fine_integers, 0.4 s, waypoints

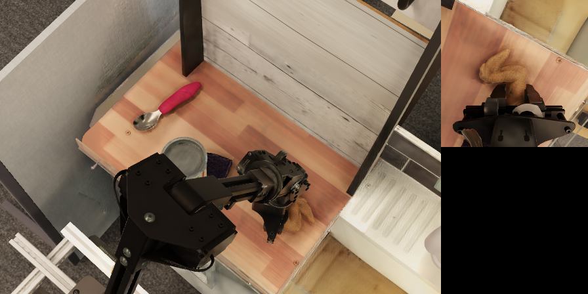R 304 -13 15, -1 0 -100, -86 -52 1, 23. Camera 36 -158 887, 31 29 -91, 69 -72 0
30397,-1282,1509,27281,-15432,-80,2259

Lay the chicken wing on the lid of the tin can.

30534,-1277,4262,27271,-15426,-116,1768
